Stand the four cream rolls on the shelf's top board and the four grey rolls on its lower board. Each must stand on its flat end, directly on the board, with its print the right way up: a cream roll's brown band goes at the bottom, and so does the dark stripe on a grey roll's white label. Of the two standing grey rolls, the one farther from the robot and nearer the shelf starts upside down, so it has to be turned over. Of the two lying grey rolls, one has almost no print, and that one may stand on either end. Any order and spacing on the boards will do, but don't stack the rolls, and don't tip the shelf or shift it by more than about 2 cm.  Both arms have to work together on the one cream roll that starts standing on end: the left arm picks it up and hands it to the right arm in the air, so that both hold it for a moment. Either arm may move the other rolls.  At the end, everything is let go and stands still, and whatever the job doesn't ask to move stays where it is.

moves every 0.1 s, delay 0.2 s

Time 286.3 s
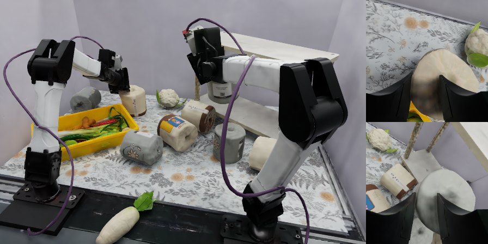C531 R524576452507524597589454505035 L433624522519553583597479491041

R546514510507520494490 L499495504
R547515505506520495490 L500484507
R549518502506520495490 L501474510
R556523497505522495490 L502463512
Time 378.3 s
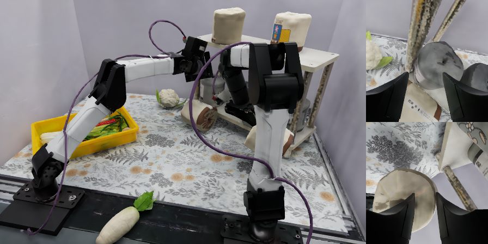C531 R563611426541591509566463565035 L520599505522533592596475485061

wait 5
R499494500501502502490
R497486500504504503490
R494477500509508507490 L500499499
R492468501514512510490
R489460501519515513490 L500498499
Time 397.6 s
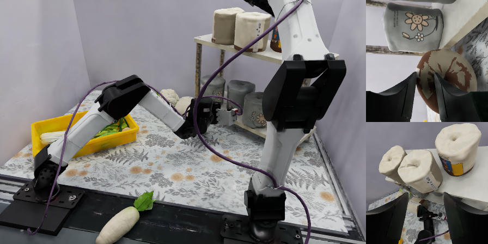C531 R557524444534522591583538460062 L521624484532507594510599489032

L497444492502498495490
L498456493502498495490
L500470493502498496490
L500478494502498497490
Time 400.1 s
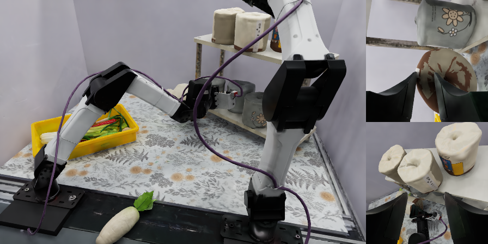C531 R557526444533524591583538460069 L517607482529507595513599489032

R495530486504499519500 L487471485485504485490
R496529485506499521500 L484477483482504483490
R496531486506499522500 L482492484479503483490
R494535487506499523500 L482507484477503484490
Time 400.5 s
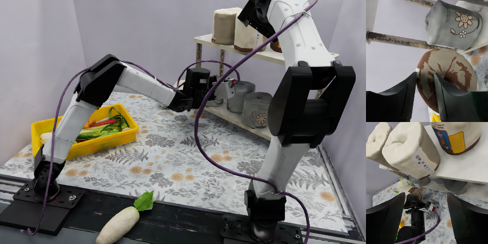C531 R555541440528533590578547459073 L516598480532510594524595482032

R493537487505499524500 L482518485475502485490
R493539487505500525500 L480522487474501485490
R493541487505500525500 L479521489474499484490
R493543487505500526500 L478518490474498482490
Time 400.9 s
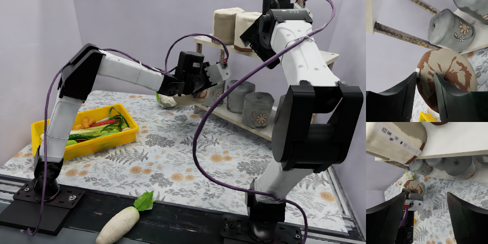C531 R554556434521539590566562458073 L514591475539518591541584466032

R492545488505499527500 L480517490475497481490
R491545490504499528500 L481518489475497481490
R490544492504499529500 L482520489475496481490
R488543494504498529500 L482522488475496481490
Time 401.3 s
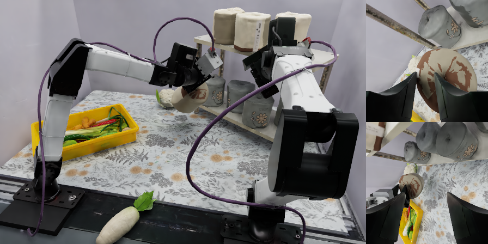C531 R553575428513544589548576456073 L510592473543528586556567451032

R488540496504498530500 L483522488475495481490
R487537497504497530500 L484522487476495480490
R486532500504497529500 L485521488476494479490
R485530502504496528500 L486520487477494479490
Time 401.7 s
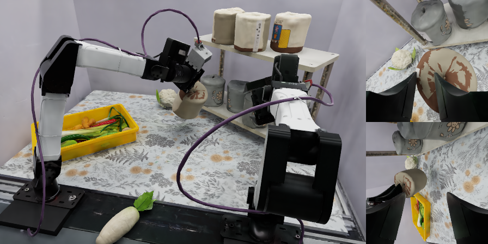C531 R551593423502548588524585453073 L507594470546535581568545442032

R484524507504496524500 L487519487477494478490
R485519511504496522500 L488519487477494478490
R488512515504496516500 L489518486477493477490
R489506517505497512500 L491517487478493476490
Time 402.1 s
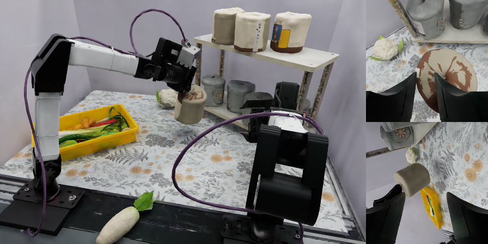C531 R547606422488548587502587451073 L504597468549540577578520440032

R493498513505498507500 L493516486479493475490
R495493509505499504500 L495513487480493474490
R496492505504498502500 L497511487481493472490
R496496503503498501500 L498508488481493471490
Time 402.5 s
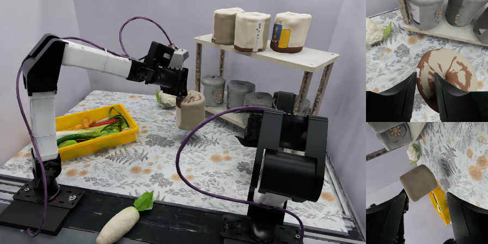C531 R545611426482546587491587452073 L501602464552544573583494444031

R495498501 L499507487482493471490
R496500501 L501506487482493471490
R496501500 L502506487482494470490
R497502500 L503507487482494470490
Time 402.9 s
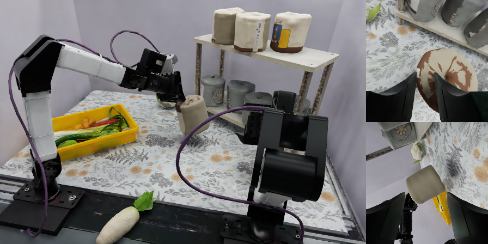C531 R545609427481543588491589455073 L499606461557544569582468452031

R498502500 L504507487482495469490
L505506486483495469490
L507504485483496469490
L508503485483496469490
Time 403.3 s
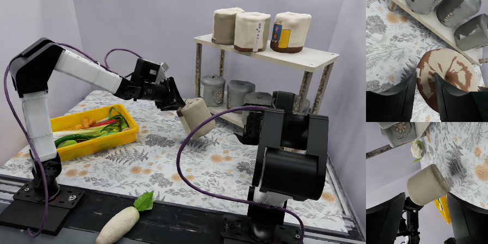C531 R544609427480543588491589455073 L499610458562541567576447462031

L510502486484497470490
L510505486484498471490
L511509486485499474490
L511516486484500477490
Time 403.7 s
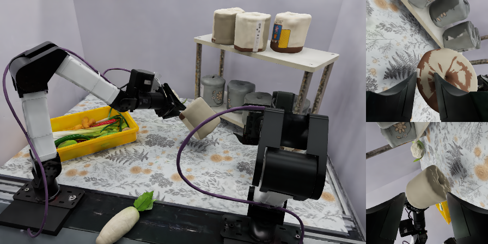C531 R544609427480543588491589455073 L501612454569532565560424475031

L510521485484501480490
L511521482485502481490
L512519480486502482490
L512518480486503483490
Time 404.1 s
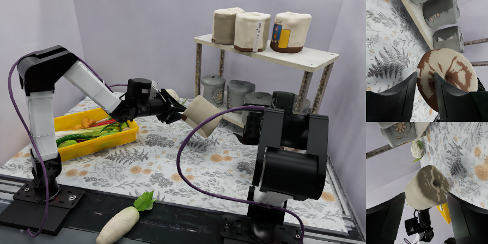C531 R544609427480543588491589455073 L503614452573525564544412485031

L510516481487503485490
L508515483488502487490
L504513486490502490490
L502511489492502493490
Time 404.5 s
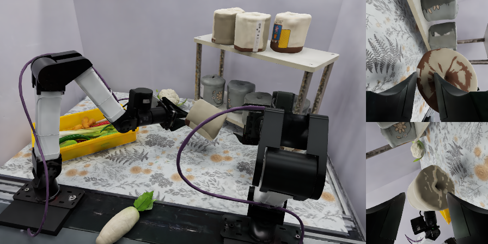C531 R544609427480543588491589455073 L506617448576521561532406492031

L500510492494501496490
L499512493495501497490
L498514493495501499490
L498515492494501499490
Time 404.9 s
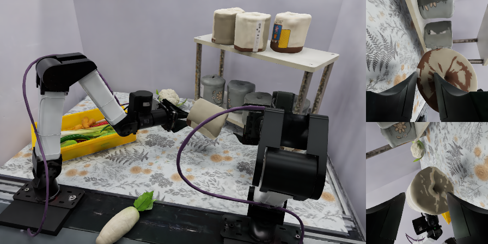C531 R544609427480543588491589455073 L507617447578517560526404494031

L498515493495501500490
L500510494496501500490
L501503497
L501498499
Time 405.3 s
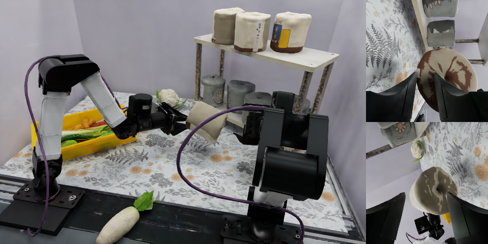C531 R544609427480543588491589455073 L507620446578519559525403498031

L500498500
hold
hold
hold
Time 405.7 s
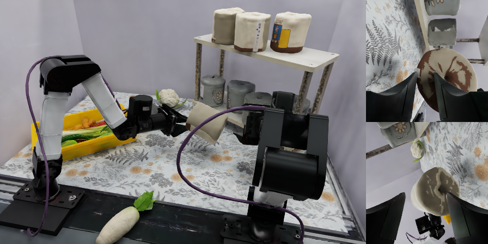C531 R544609427480543588491589455073 L507620445579520559525403499031

hold
R493502507500499501500
R486505514501498502500
R482505518502497502500
R484501519503499502500
R488493517505501501500
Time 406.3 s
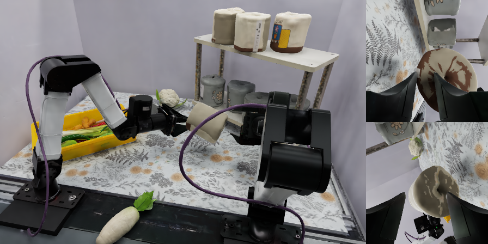C531 R540611428476544587492588453073 L507620445579519559525403499031

R489489516505503500500
R492489515504503500500
R495490516503504500500
R498490517503504500500
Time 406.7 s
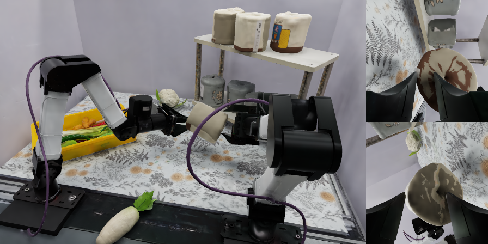C531 R534613432472543586492588453073 L507620445579519559525403499031

R497488518504503500500
R495484518505502501500
R493482517505501501500 L500498501
R493480514505500501500 L501497501
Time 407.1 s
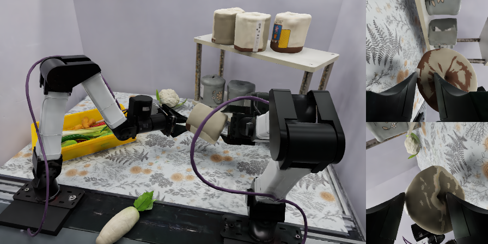C531 R533615434476545586492587452073 L507621445579520559525403499031

R494479512505500501500 L501497500
R495479510505499502460 L501497500
R496479510505499502460 L501498500
R494480508505498502460 L501496500
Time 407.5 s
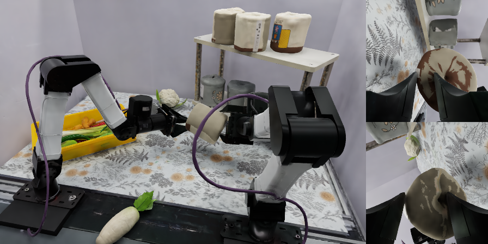C531 R532616436478545587492588452068 L507621445578520559526403499031

R493483506504497502460 L502495498
R493485506503497501460 L502496498
R493487505503497501460 L502497498
R496490502503497501460 L503499497
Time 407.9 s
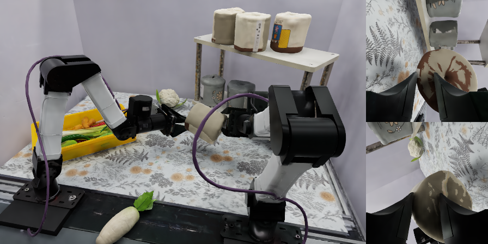C531 R532613437479543588491588454043 L506621446578520560525403500031

R500494499502498501490 L503501495500503501490
R500495498502498501490 L503501495500503501490
R500495498502498501490 L503502495500503501490
R499495498502498501490 L503502495500503501490
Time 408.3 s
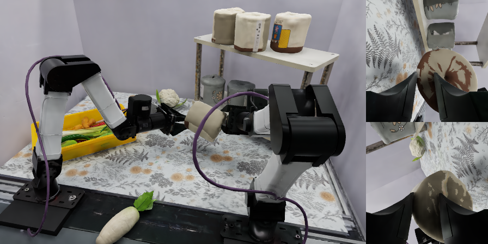C531 R532612438478543588491589454042 L506620447577519561524403500031

R500495498502498501490 L503502495500503501490
R500495498502498501490 L503501495
R499495498502498501490 L503501495
R499495498 L502501496
R499496499 L502501496
R499496499 L502502497
R499497500 L501503497
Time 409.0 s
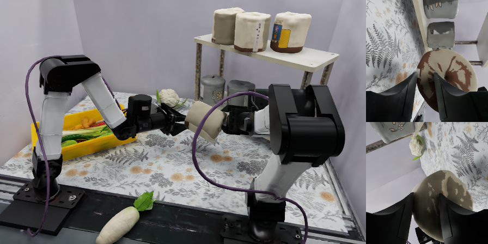C531 R532612438477543587490588454042 L506620446578519560524403499031

R499498500 L501503497
R499498500 L501503497
R499498500 L501503497
R499499500 L501503498
L501503498
L501503498
L501503498
L500503498499501501526
L500503498499501501526
L500503498499501501524
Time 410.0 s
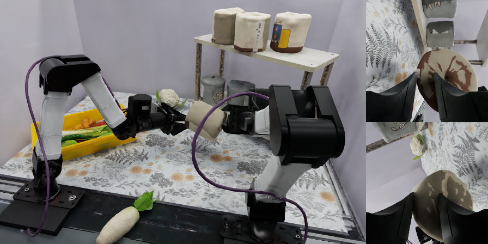C531 R532611438477542588490589455041 L506619446578518560523403499031

R503503501499502500461 L497500504
R504504501499503500462 L496499506500497500500
R504504501499503500462 L495499506500496500500
R504504501499503500490 L490497507500496500500
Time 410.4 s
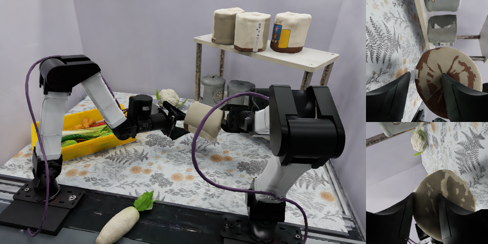C531 R531610438473540588492590457039 L507620444580520556525403499055

R504504501498503500490 L485496507501496500500
R504505501498503500490 L480496507501496500500
R505506500497504500490 L475497506501496499500
R506506501497504499490 L468497505500496499500
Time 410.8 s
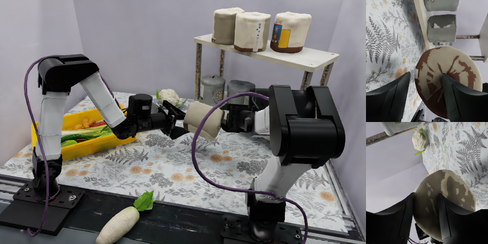C531 R531609438473539588492590458039 L507620444580520556525403499055

R509506501497505499490 L463496504500496499500
R511506502497506499490 L458494503500495499500
R513506502498506499490 L456493502501495499500
R507505500498503499490 L459496505501493500500
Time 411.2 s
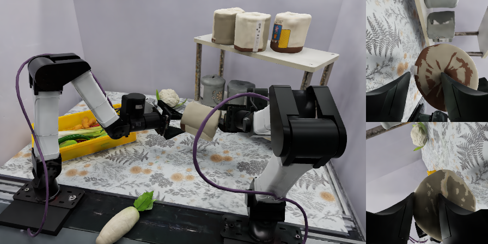C531 R529609437471539587492590457039 L501618441582520554525403498055

R501504498 L461501510500492501500
R495503497498497501490 L470506515499490502500
R494502497499497501490 L476510517498490502500
R494500498500497501490 L481514517498490503500
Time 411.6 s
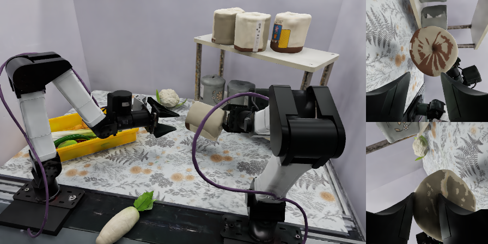C531 R533610438478541589491590457039 L494613437585516551522403495055

R495500498500497501490 L482515517497489503500
R495499498 L482515519497489503500
R496500499 L482515519497488503500
R498500499 L484512518498489503500
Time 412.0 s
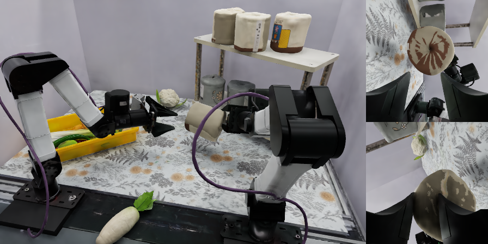C531 R532611438477541588491589456039 L493612436585516550522403494055

L489508513498491502500
L494504509499494501500
L497503506499496500500
L499502503
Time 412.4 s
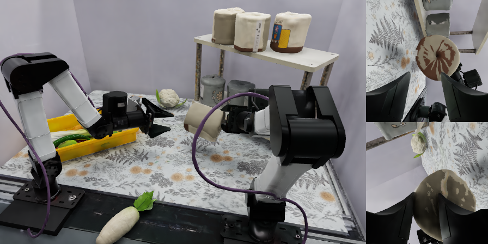C531 R532611438475541588491589456039 L489615439582518555524403497055

hold
hold
hold
hold
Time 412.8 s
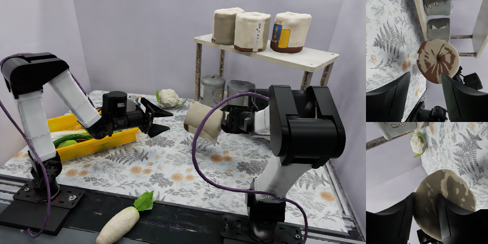C531 R532611438475541588491589456039 L488615441579519558525403498055

L501502499
hold
hold
L500498499
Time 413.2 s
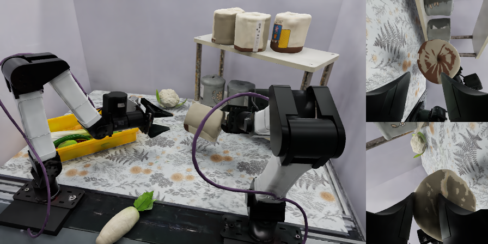C531 R532611438475541588491589456039 L488616441579519558525403499055

L500497500
L500497500
L500497500
L500497500
L500498500
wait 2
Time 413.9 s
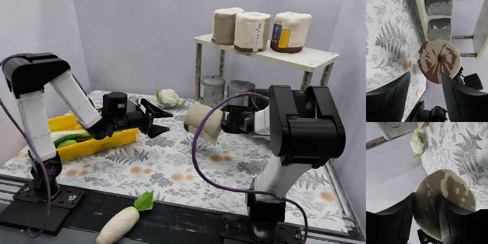C531 R532611438475541588491589456039 L488616441579519558525403499055

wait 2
R503497496500499496490 L497498503503500503505
R506494490500498493490 L494496505505500506505
R509486486501497486490 L487493510509500512500
R512478484502496481490 L482491513513500517500
R514467486503495476490 L476489516516501521500
R517458489504495473490 L473489517517502524500
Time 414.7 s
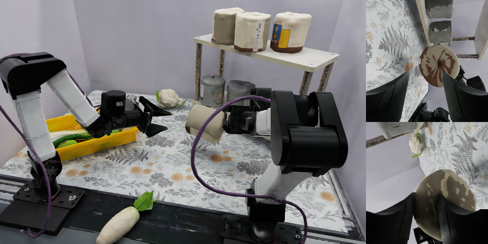C531 R533610434477542588497590456039 L486615443577520560529404496060

R521448490506496471490 L468490517517502527500
R522446488506497470490 L464492516516503529500
R524445484505498469490 L460491514516503530500
R524444482505498469490 L457491513515504530500
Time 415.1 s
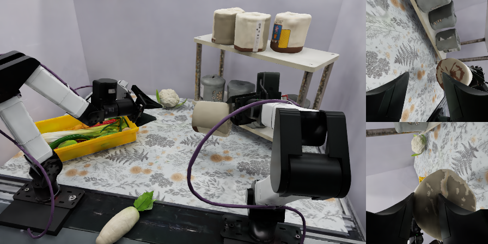C531 R537598431482541589519590462039 L476610449571523567546413482060

R525441480505499469490 L454490510515504530500
R525440478506500469490 L452487509514504530500
R525438476506500469490 L451485507514504530500
R524438474506501469490 L451481505514504530500
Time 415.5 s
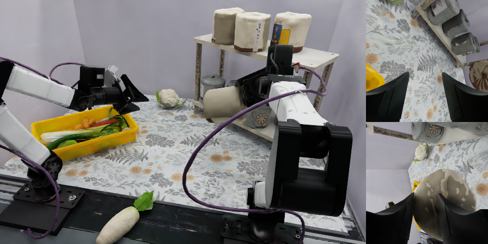C531 R543580427491537592544585470039 L461605456562529573566431471060

R524437473505501469490 L451480503514505530500
R522438472505501469490 L451478501514505529500
R522439473504502468490 L452476499514505529500
R521442475502502468490 L454474498514504529500
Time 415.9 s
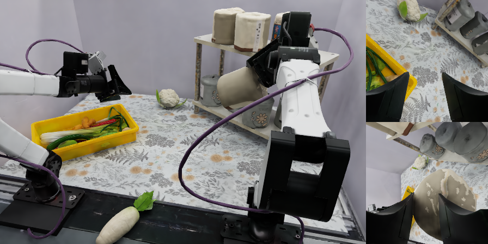C531 R550560420501530595565573477039 L445598460553531579581455464060

R521445478500501468490 L460474496513505527500
R523448480499502469490 L465475495512505525500
R523454485498502469490 L474481494508505521500
R520458488496500469490 L482485493506505517500
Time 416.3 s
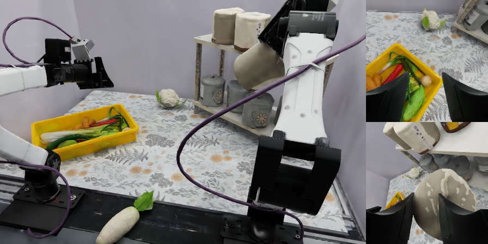C531 R556540412510520597583553480039 L429589462543531585590482461060

R520461494495498468490 L492490494503505511500
R523463499494498468490 L498494494501504507500
R528471509492496469490 L501495495500504504500
R530478516490495470490 L502494495500504503500
